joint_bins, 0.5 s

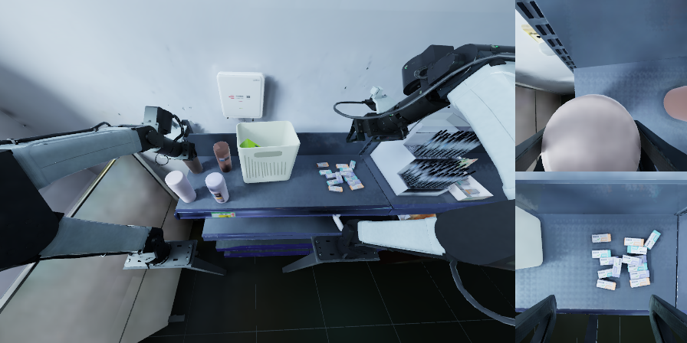R joints -11 73 85 -77 -5 -11, 269 -349 257, 42 1 -91, 2 -100 0, 84. L joints -5 79 52 -28 0 0, 349 277 115, 56 -5 -83, -10 -100 -1, 63. Camera -83 3 553, 61 -3 -79, -3 -100 2

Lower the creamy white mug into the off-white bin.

128 128 128 128 128 128 218 118 121 184 76 123 119 117
